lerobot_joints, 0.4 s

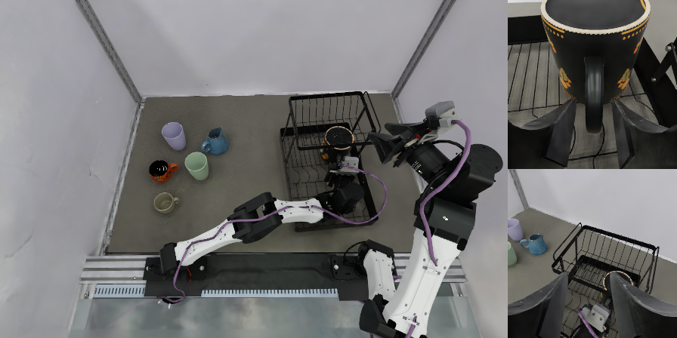R joints -24 41 72 -28 -54 0, 226 -255 438, 87 49 1, 49 -87 1, 43. L joints -72 157 122 28 -67 -7, 341 -254 76, 99 -9 -6, -9 -100 1, 38. Camera -154 20 962, 48 3 -88, 0 -100 -3
{"right_j1.pos": -24.1, "right_j2.pos": 41.4, "right_j3.pos": 71.8, "right_j4.pos": -28.2, "right_j5.pos": -53.6, "right_j6.pos": 0.0, "right_grip.pos": 50, "left_j1.pos": -72.1, "left_j2.pos": 157.1, "left_j3.pos": 121.8, "left_j4.pos": 27.5, "left_j5.pos": -67.2, "left_j6.pos": -7.1, "left_grip.pos": 44}

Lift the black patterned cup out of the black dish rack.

{"right_j1.pos": -24.1, "right_j2.pos": 41.4, "right_j3.pos": 71.8, "right_j4.pos": -28.2, "right_j5.pos": -53.6, "right_j6.pos": 0.0, "right_grip.pos": 52, "left_j1.pos": -70.7, "left_j2.pos": 159.6, "left_j3.pos": 124.7, "left_j4.pos": 32.9, "left_j5.pos": -65.7, "left_j6.pos": -1.6, "left_grip.pos": 44}
